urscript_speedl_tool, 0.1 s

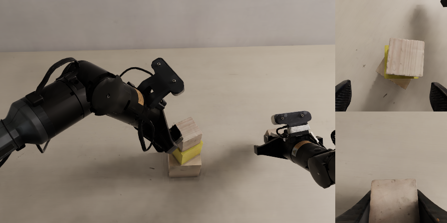R 290 622 334, -7 73 67, 99 -3 14, 40. L -6 458 280, 43 86 26, 53 -1 -85, 85. Camera 684, 0 83 56, 100 0 0

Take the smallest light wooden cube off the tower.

speedl(in_tool([-0.085, -0.003, 0.053, 0.04, 0.02, 0.08]), a=5) # right
rq_move(255) # right
speedl(in_tool([0.016, 0.010, 0.004, -0.02, 0.04, 0.04]), a=5) # left
rq_move(35) # left
